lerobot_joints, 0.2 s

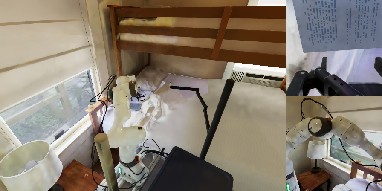R joints -41 48 -19 -76 9 124 12, 420 -620 378, -7 -8 -99, 93 35 -9, 82. Camera -412 395 1276, 49 -69 -53, -82 -58 0
{"j1.pos": -40.9, "j2.pos": 47.7, "j3.pos": -18.7, "j4.pos": -75.7, "j5.pos": 9.3, "j6.pos": 123.6, "j7.pos": 11.7, "grip.pos": 94}

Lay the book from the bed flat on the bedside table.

{"j1.pos": -41.1, "j2.pos": 51.6, "j3.pos": -18.5, "j4.pos": -74.4, "j5.pos": 8.2, "j6.pos": 128.4, "j7.pos": 9.1, "grip.pos": 93}
